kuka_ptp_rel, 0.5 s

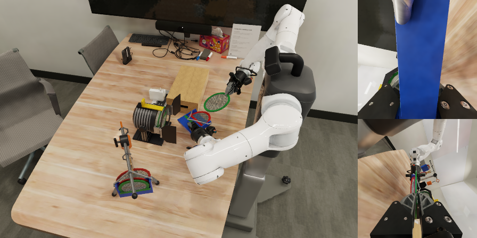R joints -73 23 10 -118 -46 -40 -56, 208 -233 205, 37 90 -23, 44 4 90, 4. L joints 10 -52 50 -117 -10 24 46, 363 -35 113, 63 -73 -27, -37 4 -93, 21. Camera 182 810 1042, 19 -67 -71, -96 -27 0

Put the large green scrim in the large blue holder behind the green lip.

R: PTP_REL {A1 -0.05, A2 -3.96, A3 2.09, A4 -0.37, A5 4.57, A6 1.32, A7 5.69}
R: GRIP(0.0)
L: GRIP(0.0)
